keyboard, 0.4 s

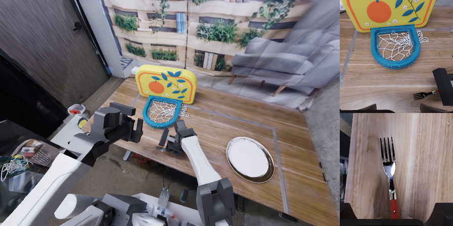R 51 730 246, -33 94 9, 26 0 96, 41. L -165 511 263, 28 65 70, 94 -2 -35, 74. Camera 750, 0 81 59, 100 0 0

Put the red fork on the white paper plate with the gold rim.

R> f7 w1
